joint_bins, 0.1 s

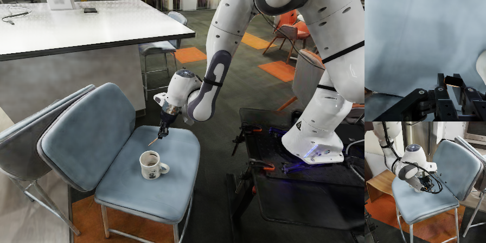R joints -20 45 9 -123 -19 184 -7, 603 -53 114, 31 7 -95, -18 98 1, 17. Camera 468 526 750, 4 -74 -68, -99 -9 4

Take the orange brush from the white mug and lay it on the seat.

129 134 126 132 128 131 127 1
